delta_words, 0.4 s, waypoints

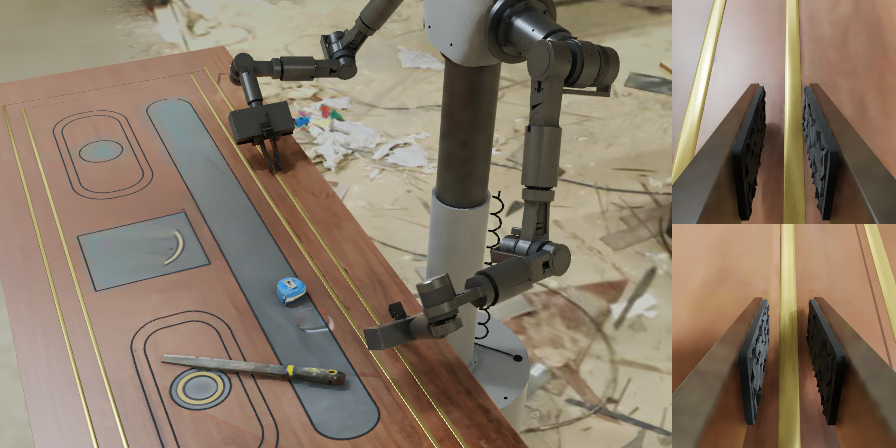R -168 1353 2202, 29 64 -71, -92 0 -38, 18. L 108 1353 1531, -31 65 70, 92 0 40, 17. Base. Camera 1370, 0 57 82, 100 0 0

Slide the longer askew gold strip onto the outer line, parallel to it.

R right 2 up 5 tipaway 0 open 1 L up 6 tipaway 0 open 1 B500500500
